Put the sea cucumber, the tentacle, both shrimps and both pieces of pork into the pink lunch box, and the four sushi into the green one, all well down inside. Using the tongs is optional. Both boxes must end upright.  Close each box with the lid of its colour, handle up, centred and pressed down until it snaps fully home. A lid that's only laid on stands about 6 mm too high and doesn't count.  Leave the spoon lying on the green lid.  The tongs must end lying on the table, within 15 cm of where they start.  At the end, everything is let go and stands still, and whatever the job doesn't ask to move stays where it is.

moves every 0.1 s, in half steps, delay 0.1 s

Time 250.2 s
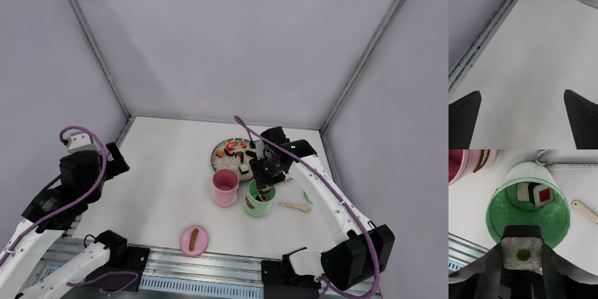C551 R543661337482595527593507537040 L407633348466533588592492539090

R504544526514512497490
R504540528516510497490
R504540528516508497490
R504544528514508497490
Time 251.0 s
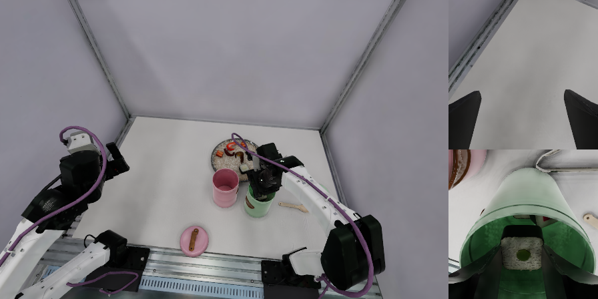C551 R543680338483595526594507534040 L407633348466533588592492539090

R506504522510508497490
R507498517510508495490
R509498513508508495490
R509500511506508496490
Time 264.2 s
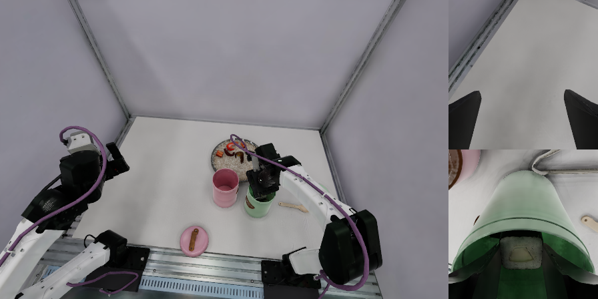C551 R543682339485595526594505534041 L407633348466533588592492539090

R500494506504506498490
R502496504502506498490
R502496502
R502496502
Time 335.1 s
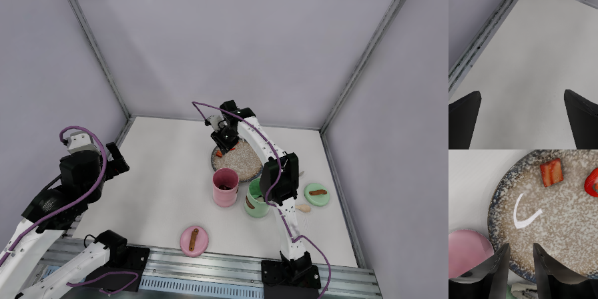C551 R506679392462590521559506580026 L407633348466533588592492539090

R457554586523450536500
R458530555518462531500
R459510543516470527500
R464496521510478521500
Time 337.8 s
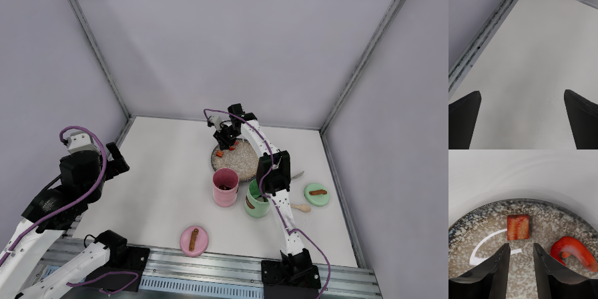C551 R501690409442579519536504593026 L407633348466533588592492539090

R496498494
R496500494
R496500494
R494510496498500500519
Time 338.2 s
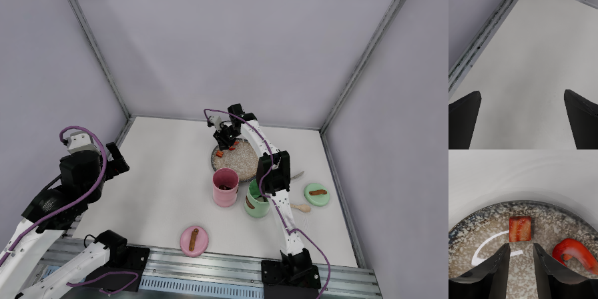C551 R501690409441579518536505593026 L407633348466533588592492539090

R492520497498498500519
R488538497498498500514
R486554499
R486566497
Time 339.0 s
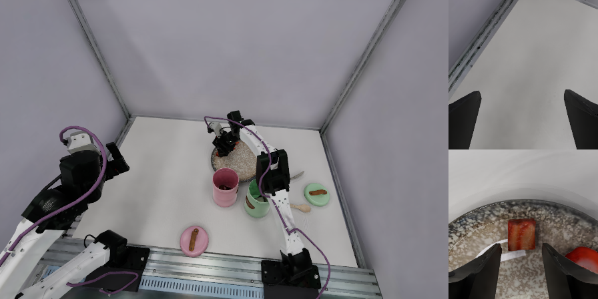C551 R501701408442580516536507593044 L407633348466533588592492539090

R486516501
R488512497
R490512495
R489512493
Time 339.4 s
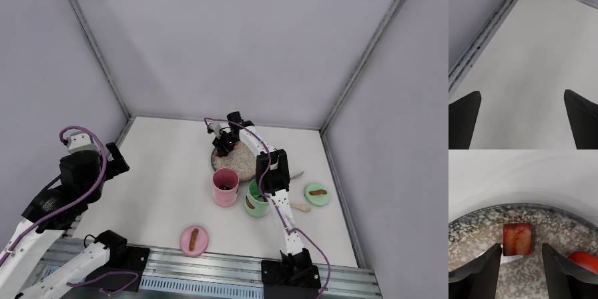C551 R500701410441579518536505593044 L407633348466533588592492539090

R489514493
R489514493
R491514491
R491514493
R489514491
R489512493
R489512493
R491512493
R489512493
R491512493
R489512493
R491512493
R491512493
R489512491
R489512491
R491512493
R489512493
R491512493
R491512493
R491512493
R489512493
R489512493
R491512493
R491512491
R491512491
R491512491
R489508493
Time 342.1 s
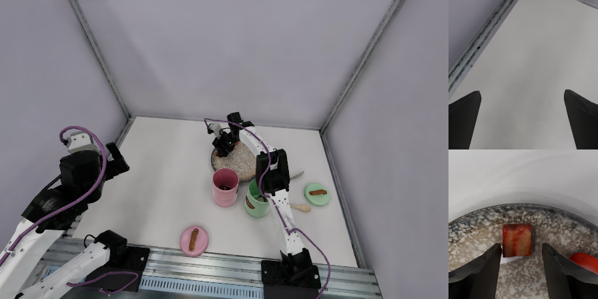C551 R500702409441579518536505593044 L407633348466533588592492539090

R490506495
R491506493
R489506493
R489506493
R489506493
R489506493
R491506493
R491506493
R494504494
R494500498
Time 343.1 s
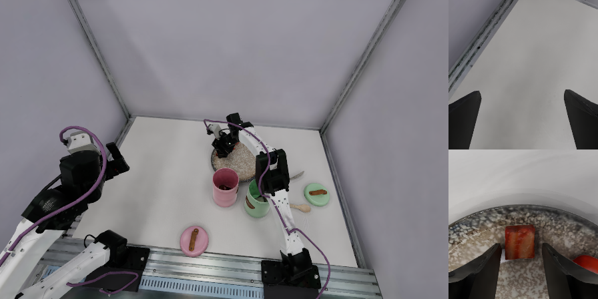C551 R500703409441579517535506593044 L407633348466533588592492539090

R496500498
R496500498
hold
hold
R496500498
R496500498
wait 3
R498500498500500502460
R498500498500500502460
R500500500500500500467
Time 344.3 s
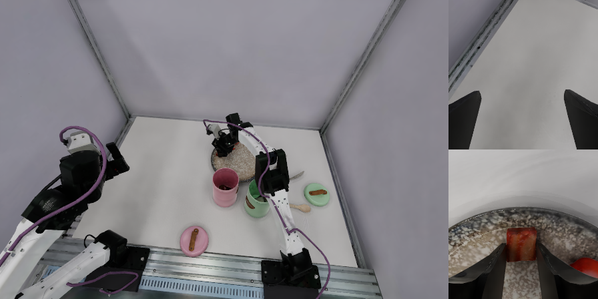C551 R499703409441579517535505594031 L407633348466533588592492539090

R502500498500502500471
R502500498500502500471
R502500498500502500471
hold
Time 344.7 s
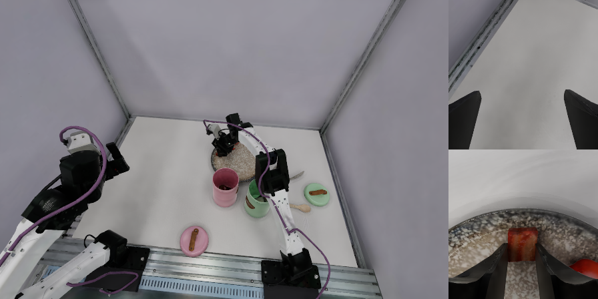C551 R499703409441578518534505594029 L407633348466533588592492539090

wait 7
R502486500
R502472500
R500442502
R500410502
R502368480498510494490
R510350443493518487490
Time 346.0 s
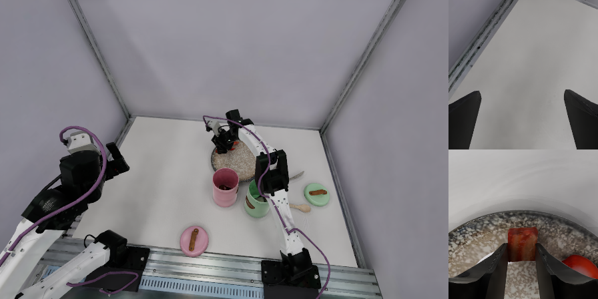C551 R498695411440578519534503594029 L407633348466533588592492539090

R522356394482530477490
R532336367482542473490
R541328350486552473490
R548338348488560475490
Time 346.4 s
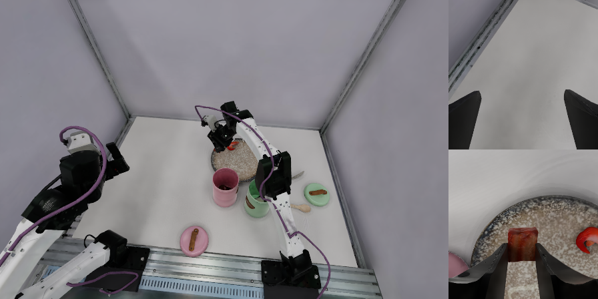C551 R497679397448584518543508590029 L407633348466533588592492539090

R554374341486566475490
R558408337484568473490
R558452341484566473490
R556476347486562475490
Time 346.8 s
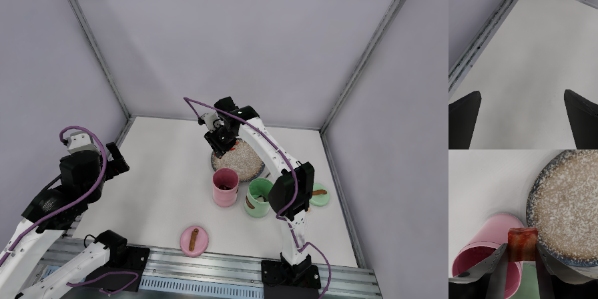C551 R501660374459588523560508579029 L407633348466533588592492539090

R552508394492550481490
R543528438499540486490
R535542483505530492490
R523548508510522495490
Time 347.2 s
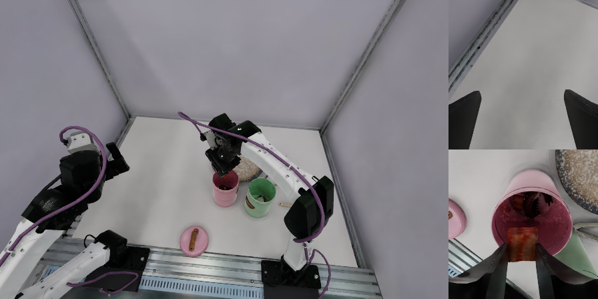C551 R506660351471594520574509566029 L407633348466533588592492539090

R512544519510516497490
R506536524512512497490
R506534526510510497490
R508542523508510493490
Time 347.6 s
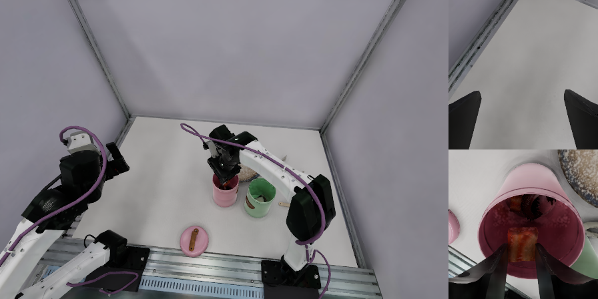C551 R507672349475595519578508562029 L407633348466533588592492539090

R510550519503510492490
R510558519501510490490
R511554517501508490490
R511542517503508492490
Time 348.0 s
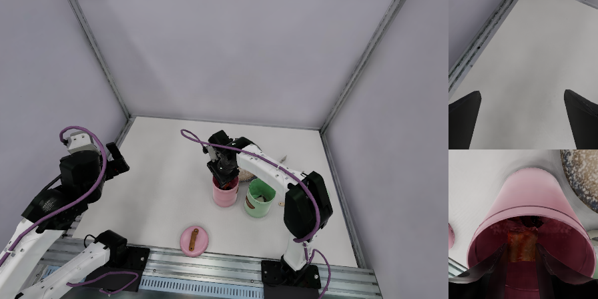C551 R507680349477596518579508561029 L407633348466533588592492539090

R511522517506508494490
R511508517506508494490
R513502517506508494490
R515500515506508494490
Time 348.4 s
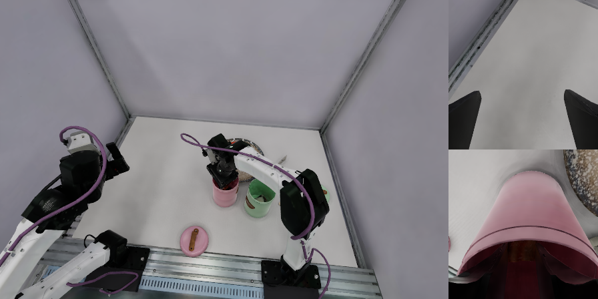C551 R506684350477596517579508561029 L407633348466533588592492539090

R515498513506508494490
R515498513506508494490
R517498513506508494490
R517498513506508494490
R517498513506508494490
R517498513506508494490
R517498513506508494490
R515498511506508494490
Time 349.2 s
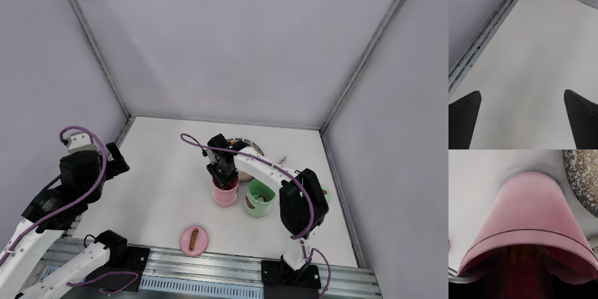C551 R507684350478596517579507561029 L407633348466533588592492539090

R515498509504508494490
R513498509504506496490
R513498509504506496490
R513498509504506496490
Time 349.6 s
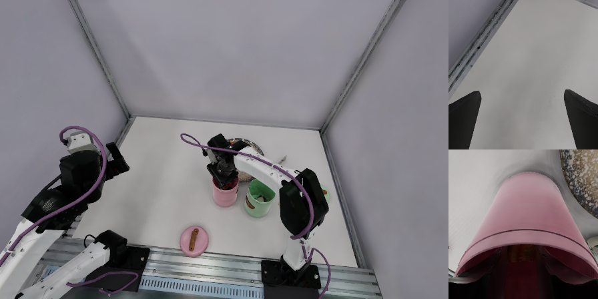C551 R507684351478596518579507560029 L407633348466533588592492539090

R513498509504506496490
R513498507504506496490
R513498507504506496490
R513498507502506496490
R510498505502504496490
R510498505
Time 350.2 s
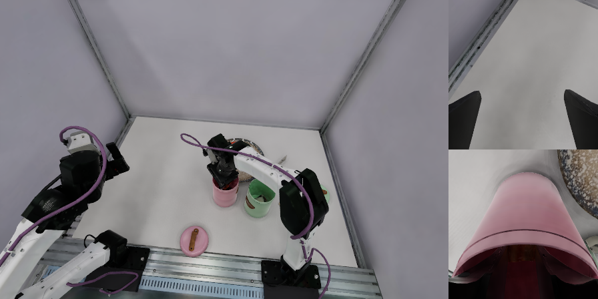C551 R507684351479596519580506560029 L407633348466533588592492539090

R510498505
R510498505
R510498505
R508498505
R506498504
R504498502
R504498502
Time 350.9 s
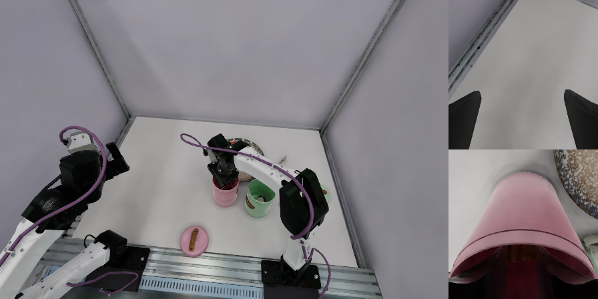C551 R508684351480596520580504560029 L407633348466533588592492539090

R504498500
R502498500500502500514
R502498500500502500508
R502498500500502500507
hold
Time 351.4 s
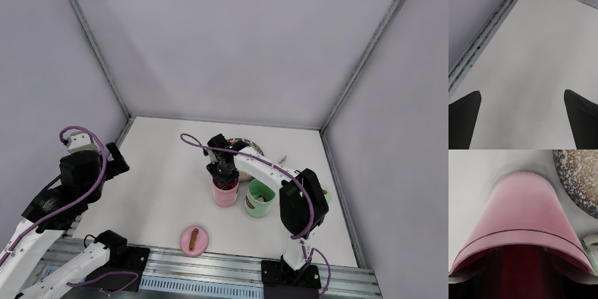C551 R508684351481596520580504559038 L407633348466533588592492539090

hold
hold
hold
R500484500
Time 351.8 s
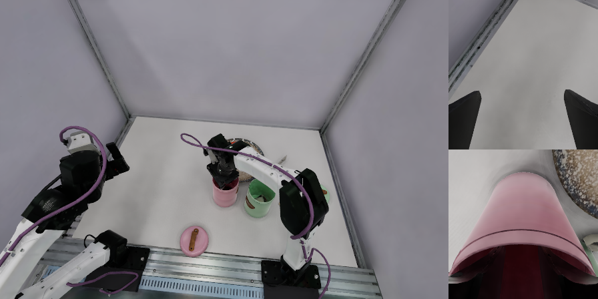C551 R508684351481596520581504559036 L407633348466533588592492539090

R498470502
R495436508
R487404517
R488388521
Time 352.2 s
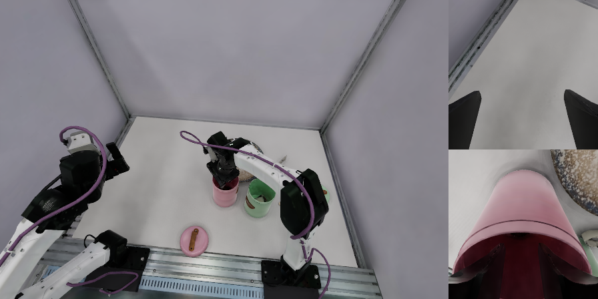C551 R508681351481596520581504559036 L407633348466533588592492539090

R493392519498504498500
R505420544498526500500
R514440573502548502500
R527488612506570504500
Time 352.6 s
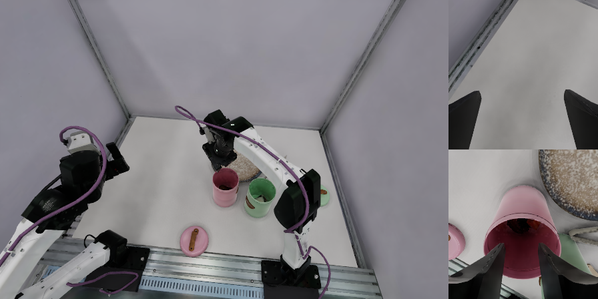C551 R504661360477594527584505555036 L407633348466533588592492539090

R535526638510582503500
R537564646514584501500
R532582654520582500500
R525586661530576500500
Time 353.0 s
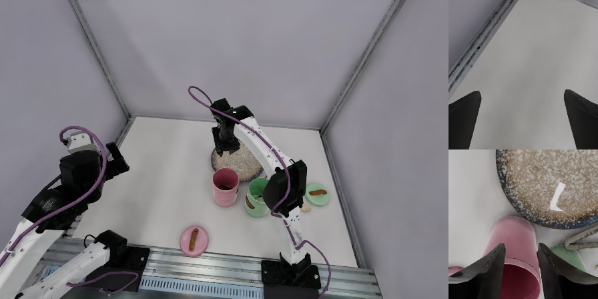C551 R510665377490593536598503520036 L407633348466533588592492539090

R521580667538570501500
R523572663544562501500
R524564657548556498500
R523546637546548498500
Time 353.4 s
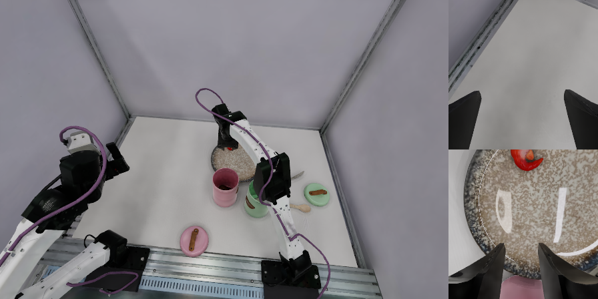C551 R513682397506589546599500488036 L407633348466533588592492539090

R517532621546540498500
R511512591538528499500
R510500571532520500500
R504486552524514500500
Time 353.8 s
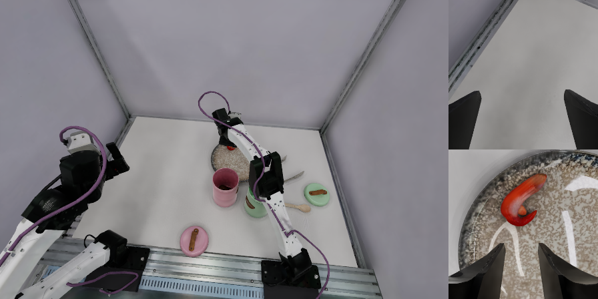C551 R516692410517581556596500471036 L407633348466533588592492539090

R503480540518508501500
R502482530514506501500
R504488522510504499500
R503492518510504499500
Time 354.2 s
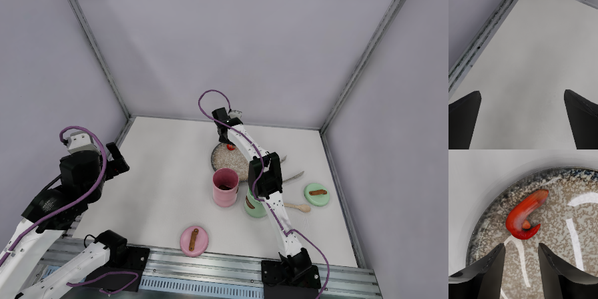C551 R516691413518578560595502468036 L407633348466533588592492539090

R503492518508504499500
R503492518508504499500
R503492516508504499500
R505494516508504499500
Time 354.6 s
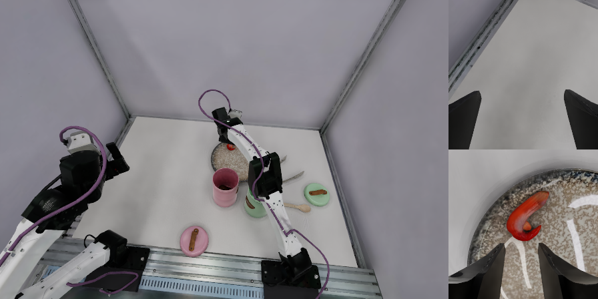C551 R516691413518578560595503468036 L407633348466533588592492539090

R505494514508504499500
R505494514506502500500
R505496514506502498500
R505496512506502498500
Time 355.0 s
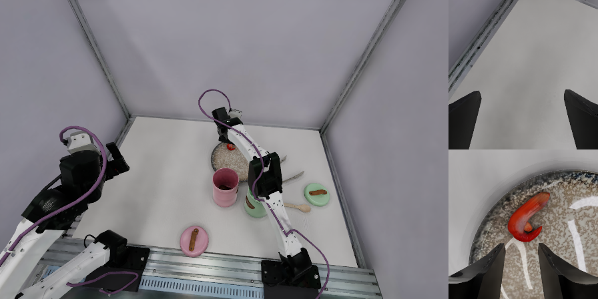C551 R516691414518577561595504468036 L407633348466533588592492539090

R505494512506502498500
R505496512506502498500
R505494512506502498500
R505496512506502498500
R505496512506502498500
R505496512506502498500
R505496512506502498500
R505496512506502498500
R505496510
R503498508
R502500504
hold
